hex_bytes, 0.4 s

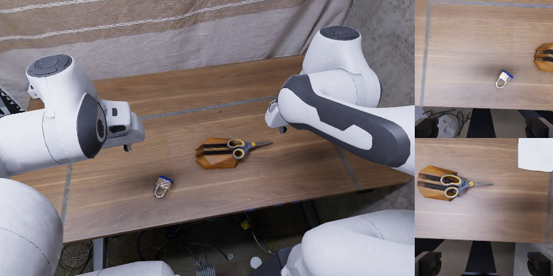R 250 577 420, 2 100 -3, 97 -1 23, 78. L -248 564 333, 1 100 3, 98 -2 22, 78. Camera 889, 0 84 55, 100 0 0

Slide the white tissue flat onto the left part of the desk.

9C69299858008118038A6800800800800800800000
